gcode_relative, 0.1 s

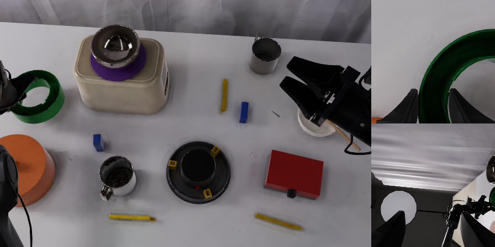R 353 -142 459, 57 82 1, 8 -4 -100, 55. L 461 490 94, 21 21 -95, 72 -69 1, 29. Camera 5 6 981, 43 3 -90, 7 -100 0

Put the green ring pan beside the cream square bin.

T1 G91 G1 X0.0 Y0.0 Z0.0 A0.0 B0.0 C0.0 S55.8
T2 G91 G1 X0.5 Y0.4 Z-3.4 A0.0 B0.0 C0.0 S0.0
